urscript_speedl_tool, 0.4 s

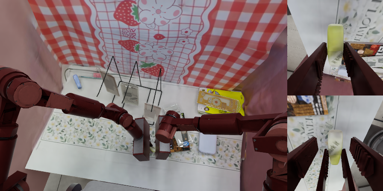R 62 1011 199, -13 98 -16, -3 -17 -99, 47. L 29 1024 196, 31 94 -16, 2 16 99, 24. Camera 1146, 0 91 41, 100 0 0

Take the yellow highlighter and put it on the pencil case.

speedl(in_tool([-0.001, 0.002, 0.007, 0.00, 0.00, 0.00]), a=5) # right
rq_move(123) # right
speedl(in_tool([0.000, 0.000, 0.000, 0.00, 0.00, 0.00]), a=5) # left
rq_move(206) # left
